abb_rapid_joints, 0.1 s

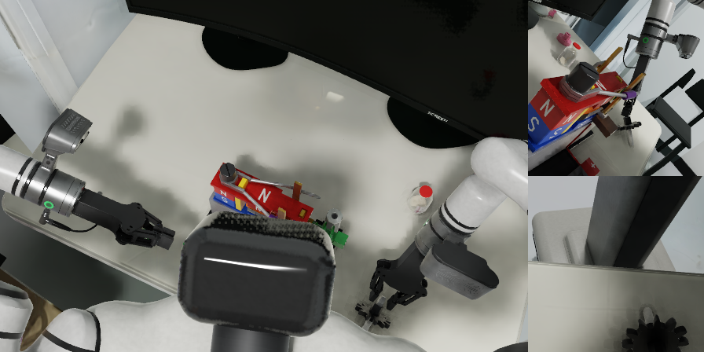R joints 34 86 -126 -71 -89 -87 36, 193 -191 52, -40 32 -86, 28 93 22, 26. L joints -15 -79 109 59 53 97 -110, 205 159 189, -18 -91 -37, -74 -12 66, 12. Camera -44 -20 981, 42 5 -91, 13 -99 0
T_ROB_R: MoveAbsJ [34.3,85.6,-125.6,-70.9,-89.3,-86.9,35.9], vmax, fine, tool0;
T_ROB_R: g_MoveTo 25.7;
T_ROB_L: MoveAbsJ [-15.2,-79.5,108.6,59.4,53.4,97.4,-109.9], vmax, fine, tool0;
T_ROB_L: g_MoveTo 12.4;

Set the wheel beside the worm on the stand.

T_ROB_R: MoveAbsJ [33.9,86.2,-125.9,-70.8,-89.7,-86.3,35.9], vmax, fine, tool0;
T_ROB_R: g_MoveTo 25.3;
T_ROB_L: g_MoveTo 12.5;
